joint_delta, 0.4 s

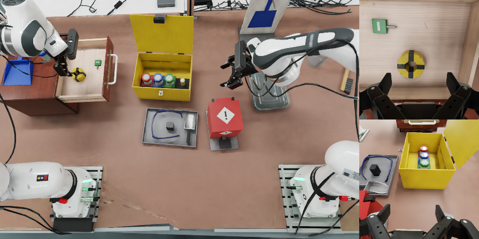R joints -41 31 76 -138 44 170 -102, 455 -149 171, 7 70 -71, 99 -10 0, 88. L joints 4 -4 -6 -133 3 127 84, 492 517 231, -2 3 -100, -100 -3 2, 88. Camera -39 5 1038, 32 4 -95, -1 -100 -5

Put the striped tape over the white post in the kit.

R500500500500500500500499 L512486519481478521554501
